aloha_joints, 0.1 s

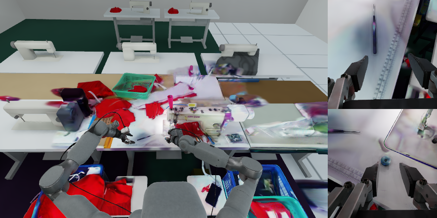R joints 16 50 -59 95 106 -32 36, 644 -42 52, 61 29 -74, 43 -90 0, 34. L joints -21 -36 58 -70 -45 23 60, 614 225 76, 23 -57 -79, -93 -37 0, 60. Camera -61 33 1108, 69 -3 -72, -2 -100 2
[-0.370, -0.630, 1.018, -1.216, -0.794, 0.403, 1.054, 0.60, 0.275, 0.867, -1.028, 1.660, 1.842, -0.567, 0.634, 0.34]

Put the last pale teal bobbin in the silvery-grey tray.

[-0.370, -0.630, 1.018, -1.216, -0.794, 0.403, 1.054, 0.60, 0.315, 0.896, -1.089, 1.646, 1.875, -0.527, 0.642, 0.34]
